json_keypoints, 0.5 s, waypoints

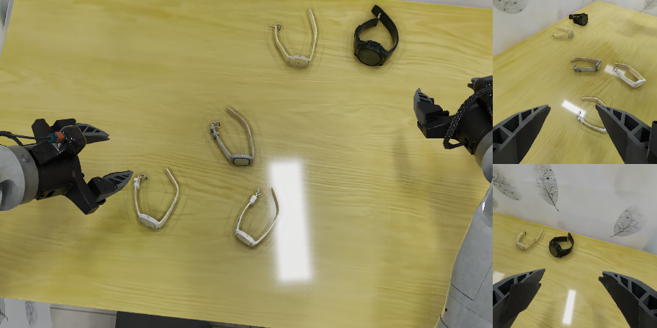R 455 -310 137, 77 19 -60, 25 -97 1, 79. L 346 185 127, 38 -55 -74, -82 -57 0, 62. Camera 89 -16 988, 28 1 -96, 2 -100 0
{"right": {"points": [362.2, -333.2, 209.0, 442.8, -262.1, 136.3, 467.2, -357.8, 136.9]}, "left": {"points": [299.9, 251.3, 215.6, 312.5, 161.8, 126.7, 379.6, 208.7, 126.6]}}

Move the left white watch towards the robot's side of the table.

{"right": {"points": [336.9, -282.1, 209.4, 407.3, -211.5, 132.0, 441.4, -282.0, 138.5]}, "left": {"points": [283.4, 259.6, 207.6, 295.8, 170.8, 119.6, 360.5, 207.2, 123.3]}}
